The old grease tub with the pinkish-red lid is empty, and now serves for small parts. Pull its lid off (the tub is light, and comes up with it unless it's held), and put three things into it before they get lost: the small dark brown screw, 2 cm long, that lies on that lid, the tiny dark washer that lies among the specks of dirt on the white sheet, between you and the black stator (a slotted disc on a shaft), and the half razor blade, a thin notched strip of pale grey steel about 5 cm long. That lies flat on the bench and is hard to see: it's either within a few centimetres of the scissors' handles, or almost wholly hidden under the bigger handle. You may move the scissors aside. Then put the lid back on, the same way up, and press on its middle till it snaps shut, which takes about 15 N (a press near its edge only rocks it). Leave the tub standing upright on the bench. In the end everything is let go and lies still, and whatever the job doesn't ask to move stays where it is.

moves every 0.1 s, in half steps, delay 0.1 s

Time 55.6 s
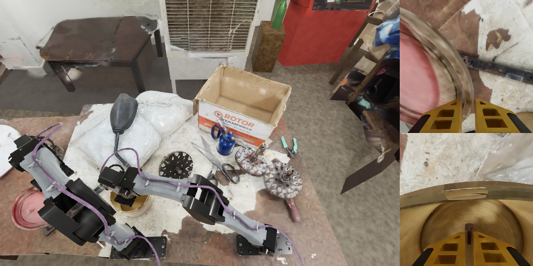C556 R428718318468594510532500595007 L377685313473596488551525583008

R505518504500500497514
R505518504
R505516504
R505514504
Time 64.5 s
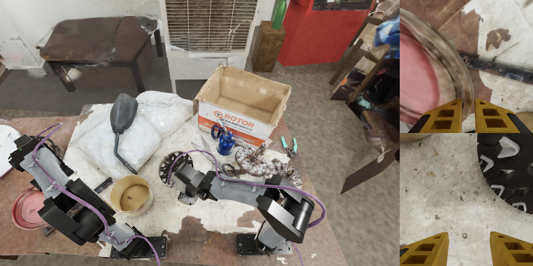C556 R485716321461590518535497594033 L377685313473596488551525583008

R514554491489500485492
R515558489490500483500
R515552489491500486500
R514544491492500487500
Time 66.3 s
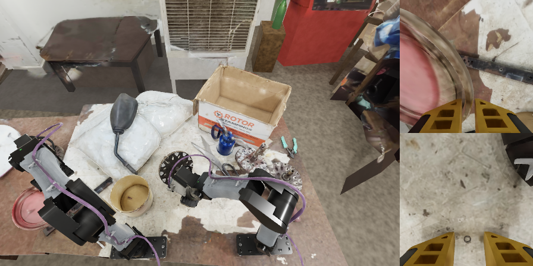C556 R488727319471595511535500594024 L377685313473596488551525583008

R505506496
R505506496500500497477
R505506496500500497477
R505506496497500498492
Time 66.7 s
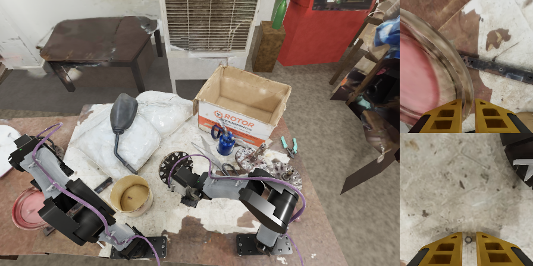C556 R487727320471595511535499594005 L377685313473596488551525583008

R509502494
R508500496
R508500493
R508500493
R508500493
R508500493
R508500493
R508500493
R508500493
R506500495
R504500495
R504500495
R505500496
R504500495
R504500495
R504500498
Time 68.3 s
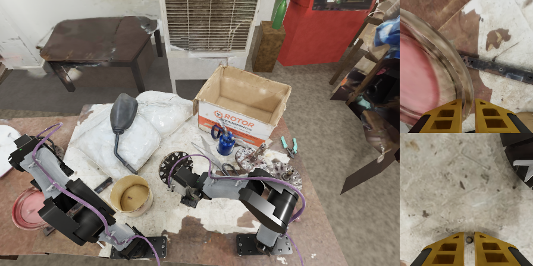C556 R488727319471595511535500594005 L377685313473596488551525583008

hold
hold
R503490500
R503480500
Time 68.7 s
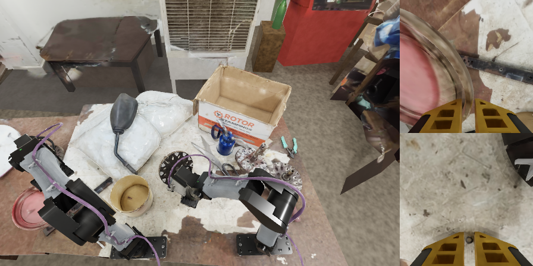C556 R488727319471595510535500594005 L377685313473596488551525583008

R500448500
R492416504505500504496
R477374511509500511496
R472352512511498515496
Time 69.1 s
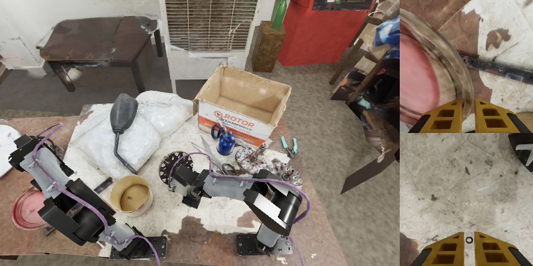C556 R490721318475596507535502594005 L377685313473596488551525583008

R465348507510498517496
R462354502507498515496
R440378494506498512496
R418396487505498511496
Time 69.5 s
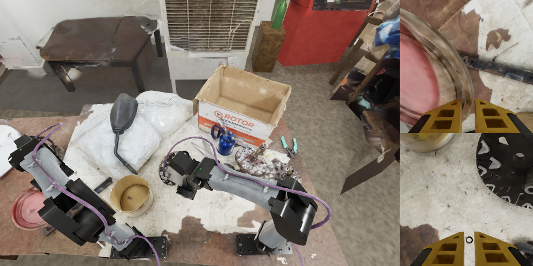C556 R483695320466593512534500594005 L377685313473596488551525583008

R406428486505498511496
R404462492504502505496
R415486498503504502496
R412488502506504505496
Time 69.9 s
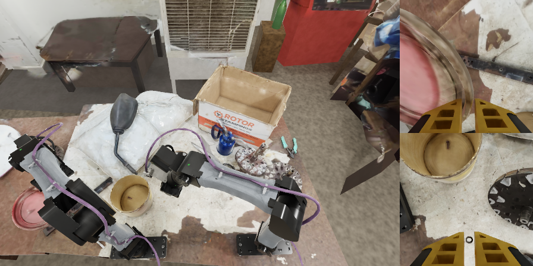C556 R470685317461592511531502595005 L377685313473596488551525583008

R405480505509504509496
R404478509510504510496
R399488513512504511496
R399500516510504510496
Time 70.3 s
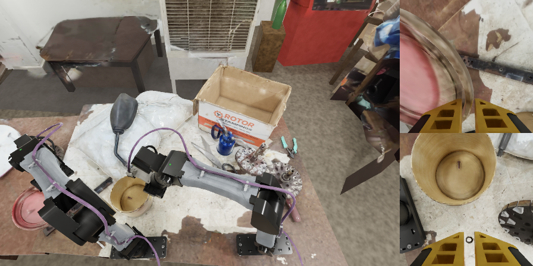C556 R457683316459591510531503595005 L377685313473596488551525583008

R412506515511504508496
R409514516510504510496
R411516517512504511496
R415514518512504511496
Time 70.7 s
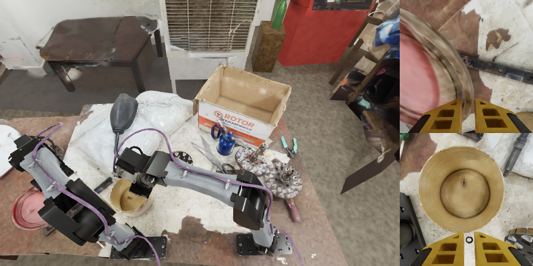C556 R446684316458590510530504595005 L377685313473596488551525583008

R417516519512504511496
R423512518512504514496
R427508519512504514496
R433506518512504514496
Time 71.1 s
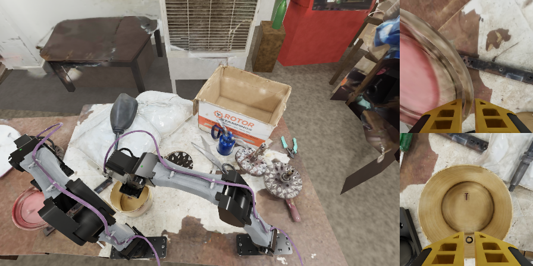C556 R438688317457590510531504595005 L377685313473596488551525583008

R435502517514502515496
R444500516512502514496
R445500514512502514496
R444500516512502514496
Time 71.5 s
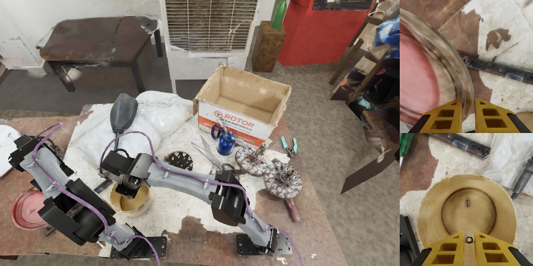C556 R434690318457589511531504595005 L377685313473596488551525583008

R445502514512502514496
R446504513513502512496
R447502511513502512496
R452500512513504512496
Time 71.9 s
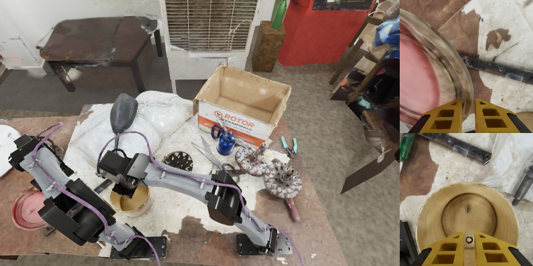C556 R431690318456589511530503595005 L377685313473596488551525583008

R459498512511504513496
R463498513511504513496
R463496513511502513496
R463498513512502511496
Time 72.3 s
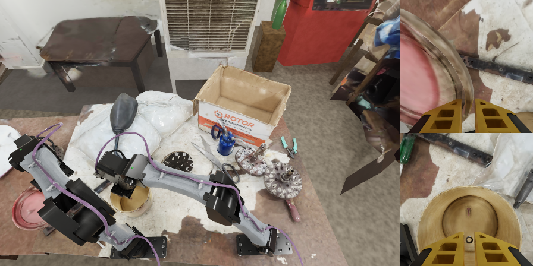C556 R430691318456589511531503595005 L377685313473596488551525583008

R463498513512502511496
R465496511511502513496
R469492509509502511496
R477488508506502512496
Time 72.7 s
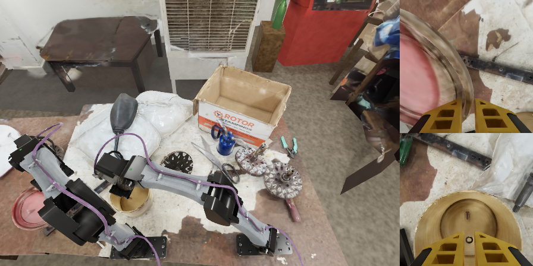C556 R428692319455588514531501595005 L377685313473596488551525583008

R484490508504502508496
R492496504
hold
hold
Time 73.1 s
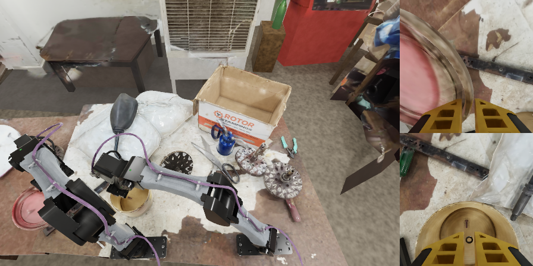C556 R425690320451585517532500595005 L377685313473596488551525583008

R503502500
R504504498
R504504498
R504504498
R504504498
R504504498
R504504498
R504504498
R504504498
R504504498
R504504498
R503502500
R504516498498500496496
R504528498498500493496
R507558498495500486496
R507584498493500482496
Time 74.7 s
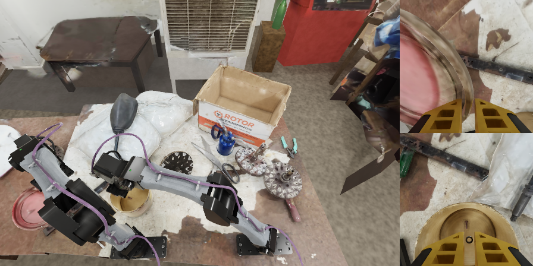C556 R425691320451586517532500595005 L377685313473596488551525583008

R507580498493500482496
R510586497493500482496
R507578498495500484496
R507568498493500485496
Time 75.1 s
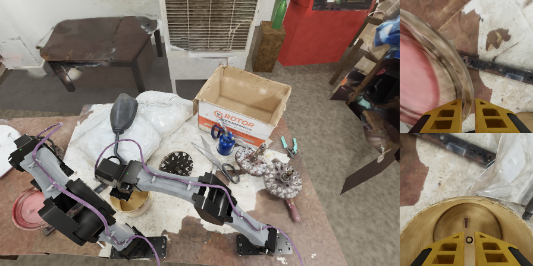C556 R426703320459590514532500595005 L377685313473596488551525583008

R506564499495500486496
R506554499495500489496
R506540499496500492496
R503528500498500493496
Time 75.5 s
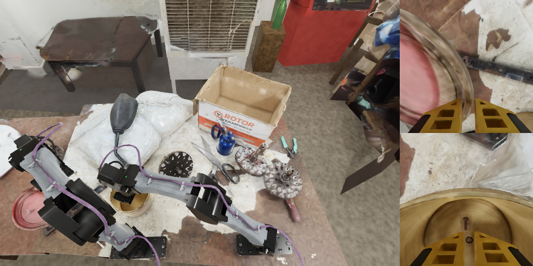C556 R427713319465593512532500595005 L377685313473596488551525583008

R503526500498500493496
R503526500496500495496
R503522500
R503518500498500496496
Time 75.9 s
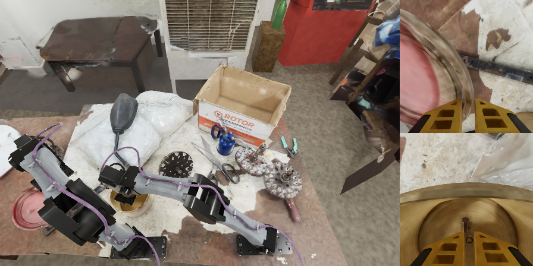C556 R428717319468594511532500595005 L377685313473596488551525583008

R503516500
R503520500
R503522500498500496496
R503520500498500496514
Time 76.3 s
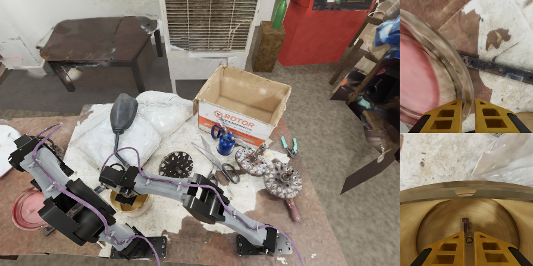C556 R428718319468594511532500595005 L377685313473596488551525583008

R503518500498500496512
R503514500498500496509
R502510501
R502508501
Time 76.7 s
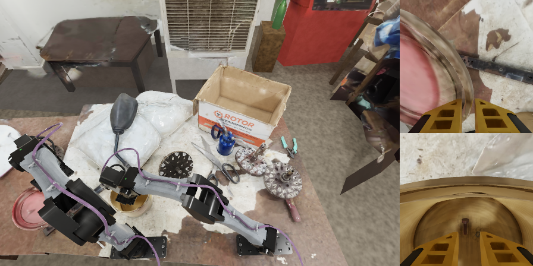C556 R428720319469595511532500595016 L377685313473596488551525583008

R502506501
hold
hold
R499496502
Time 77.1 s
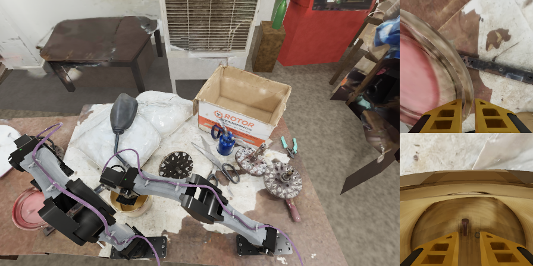C556 R429721319470595510532500595016 L377685313473596488551525583008

R499494502
hold
R504500501
R506504499
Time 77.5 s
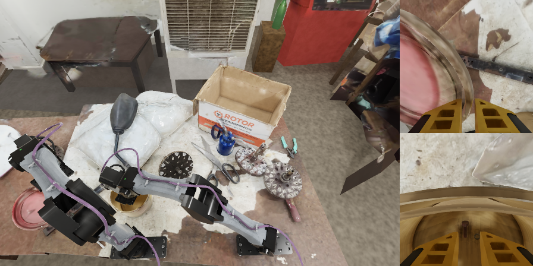C556 R428720319470595510532500595016 L377685313473596488551525583008

R504502498
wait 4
R499486502502500504500
R497468500502500507500
R493430502504500515500
R488392503506500522500
R486354505510500530500
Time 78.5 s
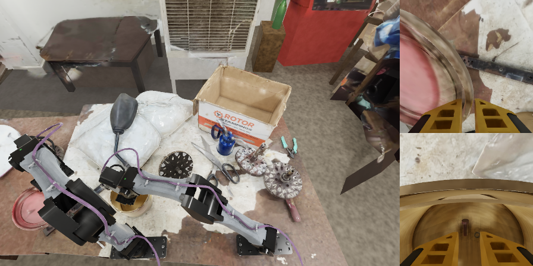C556 R428720319470595510532500595016 L377685313473596488551525583008

R486320505513500537500
R490348503510500530500
R497354500510500530500
R503364500509500529500
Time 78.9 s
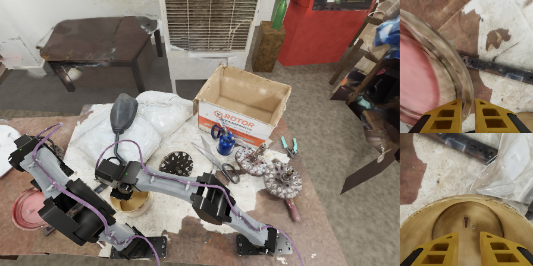C556 R426700320458589515532500595016 L377685313473596488551525583008

R533382499510506524500
R558388498510512524500
R560404499508514523500
R556416508511518525500
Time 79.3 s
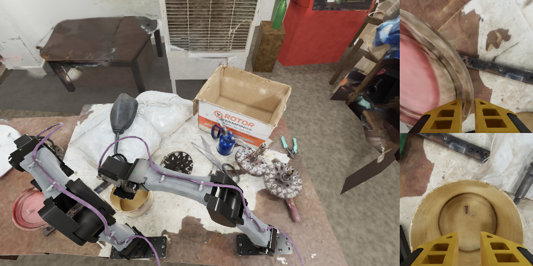C556 R434692317456589515533500594016 L377685313473596488551525583008

R557432514512520524500
R561448518512522521500
R565448523512524521500
R564446527512526524500
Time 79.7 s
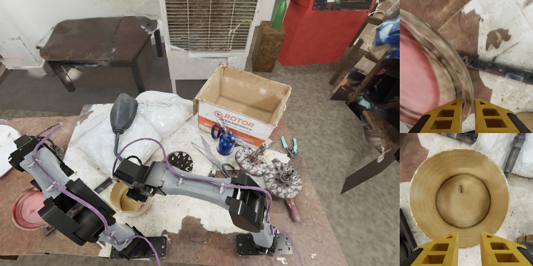C556 R447690316457588520541500591016 L377685313473596488551525583008

R564448527512524524500
R566454528514526525506
R568462532515526523506
R572470533514526522500
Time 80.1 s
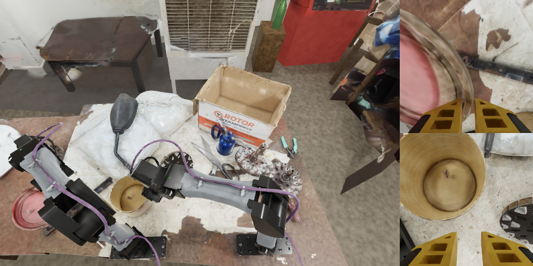C556 R459690317458587525549499587020 L377685313473596488551525583008

R549466531514522522500
R548468533514522522505
R554472532514522522505
R570480533513524519500
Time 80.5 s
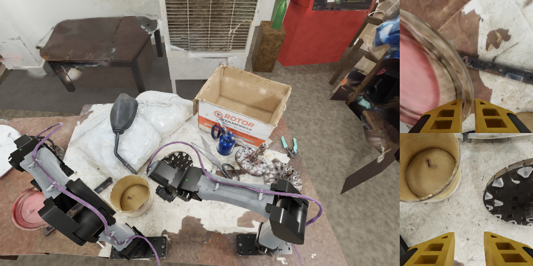C556 R470691319459586530557499582024 L377685313473596488551525583008

R554474532513520519500
R551474532516520519506
R555480530516520519506
R574488531514524518500
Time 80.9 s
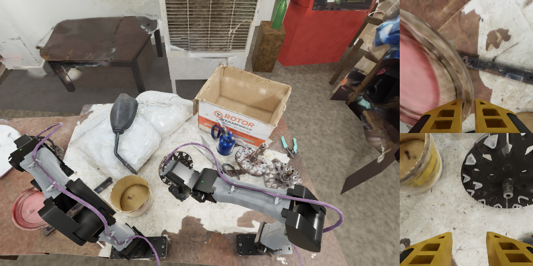C556 R481693321461586534565499576029 L377685313473596488551525583008

R555480530514520518500
R552478530514520518505
R556484531514520518505
R574492531515522516500
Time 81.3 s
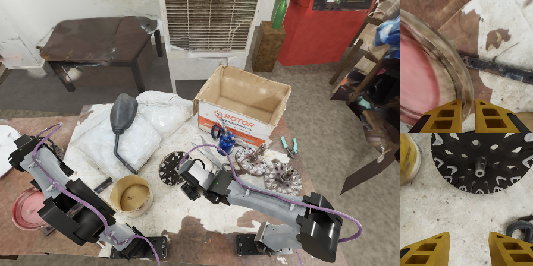C556 R493696324464585539572499570034 L377685313473596488551525583008

R557488527514518515500
R553486526515516516506
R556488528517516515506
R574496527515520513500
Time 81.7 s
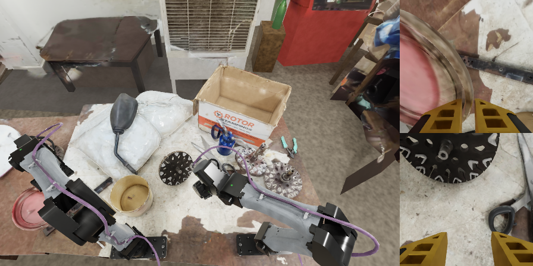C556 R505698326467584543579499562039 L377685313473596488551525583008

R554490522515514513500
R549492521515512513505
R554498522515510513505
R570504523515514511500
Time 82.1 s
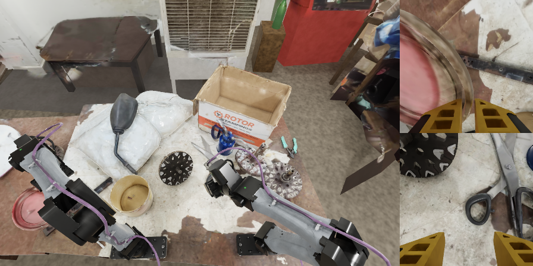C556 R517700328472583548586499552043 L377685313473596488551525583008

R549496521515508511500
R541504518513506509500
R538512515511504508500
R542520513510506507500
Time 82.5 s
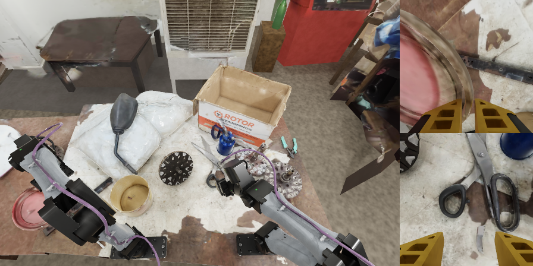C556 R528704330477583551590499543045 L377685313473596488551525583008

R525520510508500506500
R506516509508494506500
R496514509506492505500
R495514511506492505500
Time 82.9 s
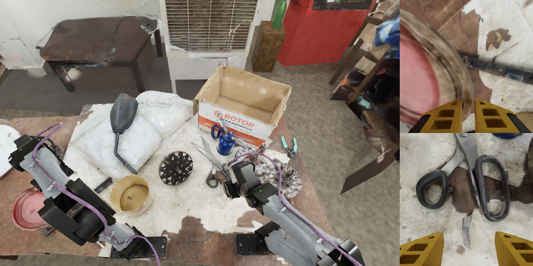C556 R534710329480586548592499539045 L377685313473596488551525583008

R495512511506494505500
R495506511509496504500
R492504511509496504500
R492506511509496504500
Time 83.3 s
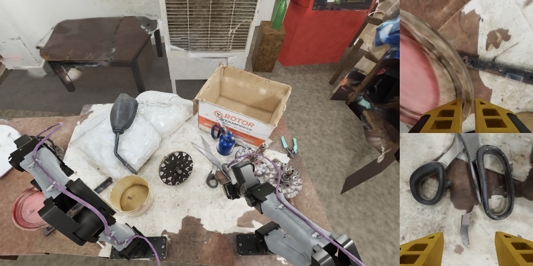C556 R535713329481587545592500540045 L377685313473596488551525583008

R493508510508496503500
R494510508508496503500
R493502510509496504500
R492498511511496505500
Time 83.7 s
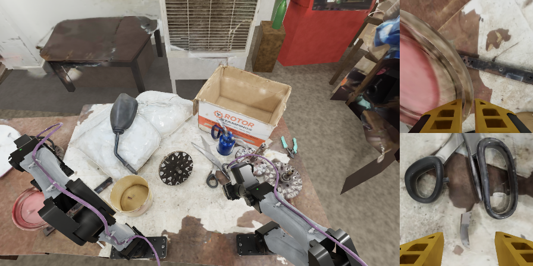C556 R535715328482588543592499540045 L377685313473596488551525583008

R492494514511496505500
R493494512511496505500
R492494511511496505500
R492492511512496507500
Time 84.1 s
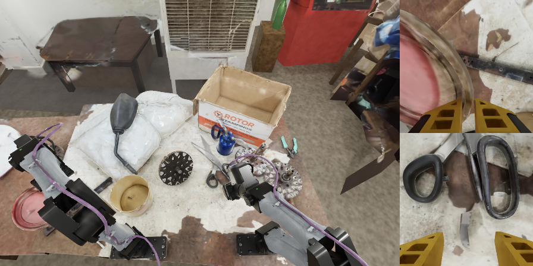C556 R535716328482588543592499540045 L377685313473596488551525583008

R492490511511496505500
R495488511509498504500
R496488509506498505500
R498494506
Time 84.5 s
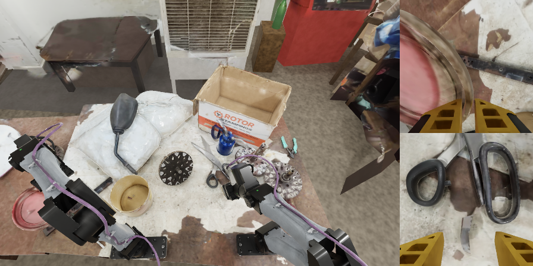C556 R534715329479586546591500542045 L377685313473596488551525583008

hold
hold
hold
hold
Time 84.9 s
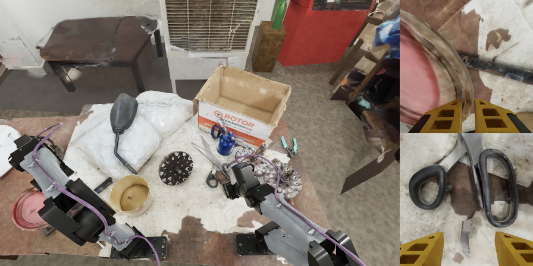C556 R534715330478585547591500542045 L377685313473596488551525583008

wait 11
R502510494495502496500
R503518492491502496500
R506536485484502491487
R506544482480502490487
R506542482480502490492
R506534485483502493500
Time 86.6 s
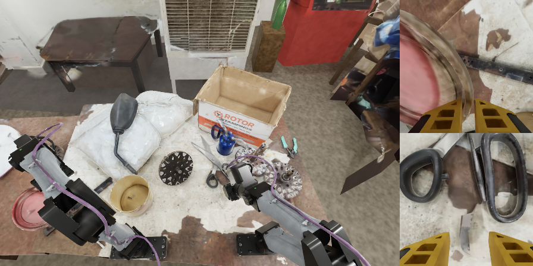C556 R535720328482590540591500542033 L377685313473596488551525583008

R504526488488502493500
R501520491489502495500
R501518491491502496500
R502516494491502496500
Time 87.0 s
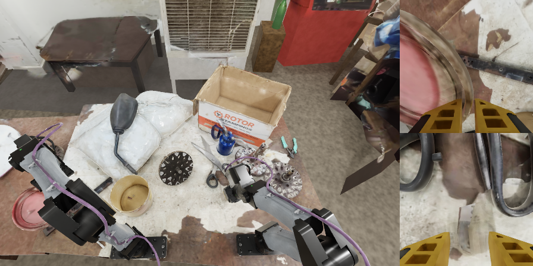C556 R536725326485593533591500542033 L377685313473596488551525583008

R502514494494502495500
R498508496
R500506497497502498500
R501510496495502496500
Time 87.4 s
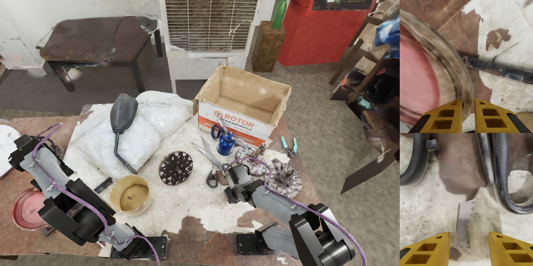C556 R537726325487595530591500542032 L377685313473596488551525583008

R501508496495502496500
R500508497
R500508497
R500508497
R501508496
R501508496
R501508496
R501508496
R501508496495502496468
R501508496495502496468
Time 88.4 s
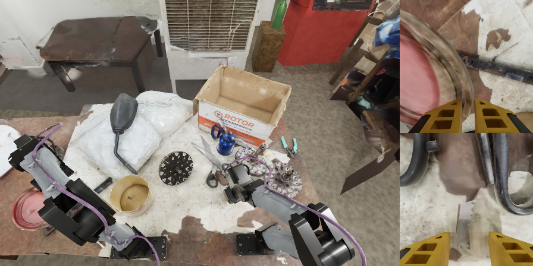C556 R536726325486594530591500542023 L377685313473596488551525583008

R503510492495502496487
R504508491495502496487
R503510490495502496487
R503508490495502496490
R503510490495502496490
R503510490495500496490
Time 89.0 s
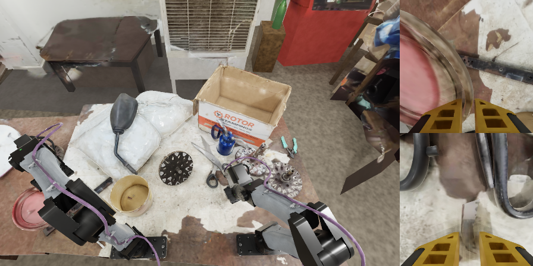C556 R536726326486594530591500542014 L377685313473596488551525583008

R503510490494500498490
R503510490494500498490
R503510490494500495490
R503510490494500495490
R505510489494500495490
R505500486495500496490
R506492485494500495490
R508470479494500495490
R509446474495500496490
R500402476498492499490
R489370482502484501490
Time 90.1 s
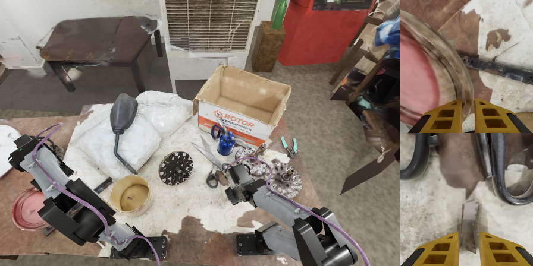C556 R537723324487595529591500542014 L377685313473596488551525583008

R476354478500476503490
R472360464496472499490
R449384455492468497490
R430402454492466497490
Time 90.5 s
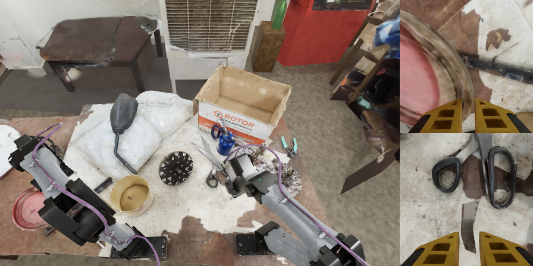C556 R532700325480592534586500550014 L377685313473596488551525583008

R419436461492470497490
R423462473494480498490
R427478481496488499490
R424478489500490500490
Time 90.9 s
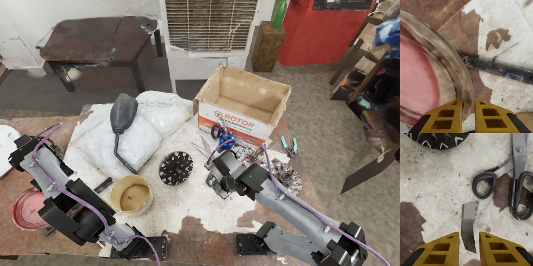C556 R517691320474593527575502566014 L377685313473596488551525583008

R417470499503492502490
R412468505506492505490
R409466510510492507490
R406466511511492508490
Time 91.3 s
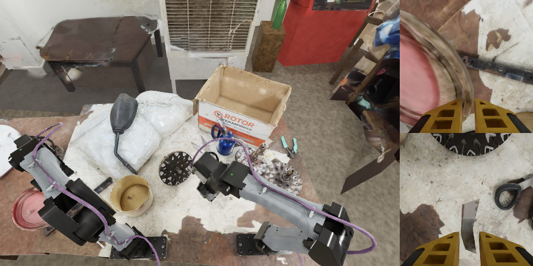C556 R505691317473594521569503572014 L377685313473596488551525583008

R402464513513490509490
R398464515513490509490
R398464515512490511490
R399466513512490511490
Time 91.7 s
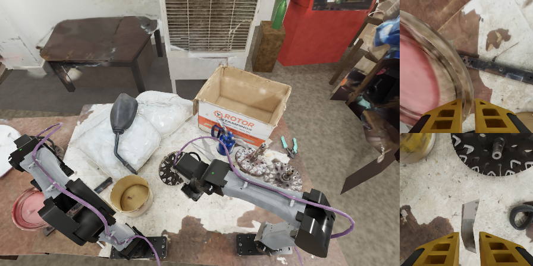C556 R491689317471593520563503578014 L377685313473596488551525583008

R399466510512488511490
R397466509512488511490
R395464508512488511490
R395466508510486510490
